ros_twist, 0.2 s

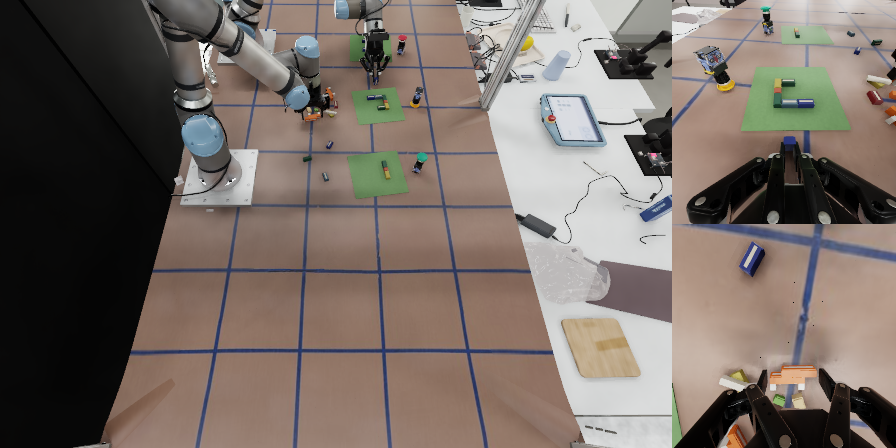R 316 -76 14, 0 0 -100, -99 -15 0, 74. L 579 140 21, 8 -70 -71, -99 -12 0, 15. Camera 416 -1107 1033, 0 47 -88, 100 1 0

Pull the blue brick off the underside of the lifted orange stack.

right_twist: {linear: {x: -0.002, y: -0.001, z: 0.112}, angular: {x: 0.00, y: 0.00, z: 0.00}}
right_gripper: {position: 0.075}
left_twist: {linear: {x: 0.000, y: -0.001, z: 0.015}, angular: {x: 0.05, y: 0.00, z: 0.00}}
left_gripper: {position: 0.036}
